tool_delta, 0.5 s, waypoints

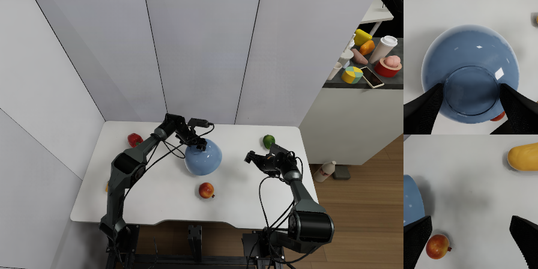R 245 906 459, -24 89 40, 85 39 -37, 99. L -25 910 561, 37 93 6, 83 -30 -47, 73. Camera 1091, 0 82 57, 100 0 0

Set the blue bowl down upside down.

R515522500485515459501 L499485534528492525488
